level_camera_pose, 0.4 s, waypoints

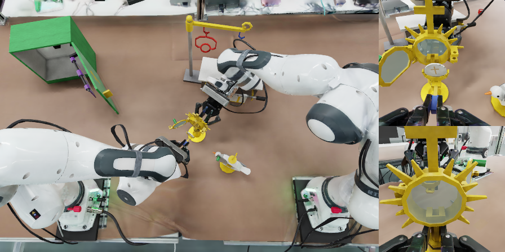R 14 939 317, -59 37 -72, -77 1 64, 16. L -40 913 228, 47 62 63, 80 -1 -59, 10. Camera 1051, -2 95 32, 100 2 0
R504735329441537428423501564016 L490728307547562563580499441010

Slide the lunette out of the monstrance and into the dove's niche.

R504735330441537429423500564000 L489728309546561564581500442000
